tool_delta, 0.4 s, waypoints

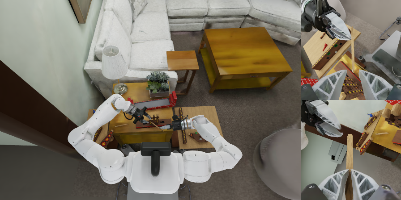R 71 1153 405, -98 21 -7, 17 91 37, 11. L -29 1116 460, 67 73 -16, -60 39 -70, 21. Camera 1389, -1 87 50, 100 1 0

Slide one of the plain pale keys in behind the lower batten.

R501499503501500500489 L499502538501500501499
